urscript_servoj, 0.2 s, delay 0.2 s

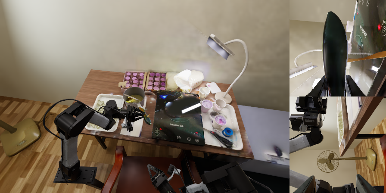R joints 109 119 37 69 70 100, 28 2 86, 77 63 -8, -3 -8 -100, 45. L joints -31 117 46 71 61 84, 296 50 146, -3 -100 0, -9 0 -100, 21. Camera -126 22 847, 62 2 -78, 3 -100 0
servoj([1.9032, 2.0779, 0.6433, 1.2101, 1.2132, 1.7433]) # right
rq_move(137) # right
servoj([-0.5454, 2.0425, 0.8102, 1.2409, 1.0588, 1.4687]) # left
rq_move(200) # left

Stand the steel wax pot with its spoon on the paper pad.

servoj([1.9044, 2.0586, 0.6108, 1.1877, 1.1861, 1.7591]) # right
rq_move(136) # right
servoj([-0.5514, 2.1213, 0.8099, 1.3064, 1.0537, 1.4766]) # left
rq_move(255) # left
